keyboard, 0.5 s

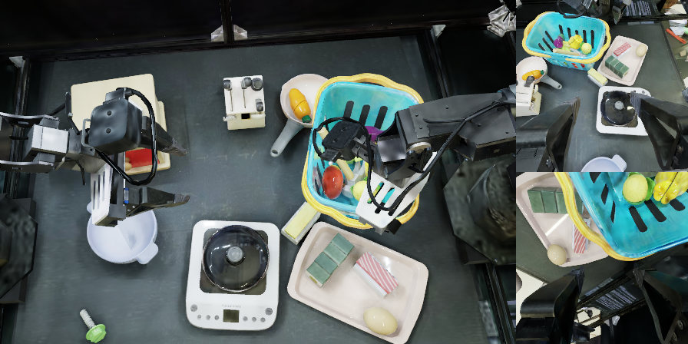R 198 713 246, 11 99 -6, 61 -2 79, 55. L -109 595 256, 81 58 7, 9 1 -100, 58. Camera 890, -1 92 40, 100 1 0

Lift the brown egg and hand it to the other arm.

R> a8 f9 s69 k2 q2 l2
